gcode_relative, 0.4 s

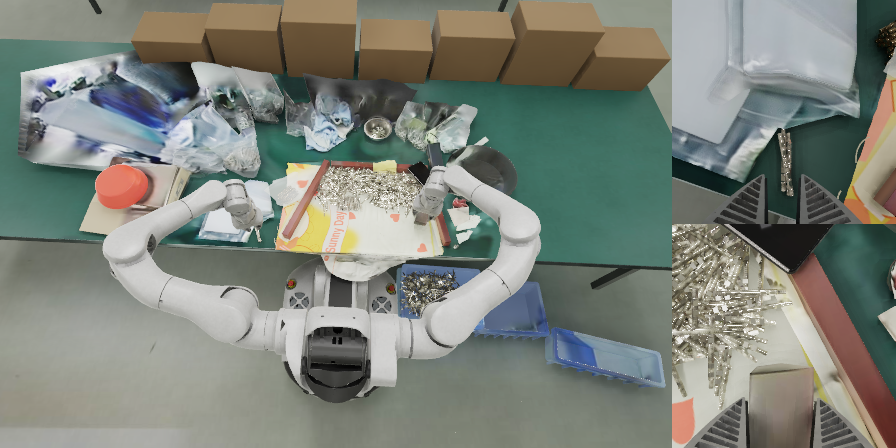R 566 -309 52, 19 -6 -98, -29 -96 0, 50. L 454 342 89, 18 6 -98, 32 -95 0, 23. Camera -163 -1 1317, 47 2 -88, 5 -100 0

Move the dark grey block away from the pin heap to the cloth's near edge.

T1 G91 G1 X-0.3 Y-0.1 Z0.5 A0.0 B0.0 C0.0 S44.7
T2 G91 G1 X0.0 Y0.0 Z0.0 A0.0 B0.0 C0.0 S24.2
